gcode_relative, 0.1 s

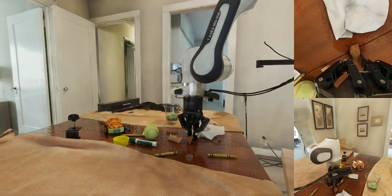R 423 -89 21, 0 0 -100, -98 22 0, 22. Camera 187 530 250, 59 -80 -11, -80 -59 -2

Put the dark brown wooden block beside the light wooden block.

G91 G1 X0.0 Y0.0 Z0.0 A0.0 B0.0 C0.0 S0.0
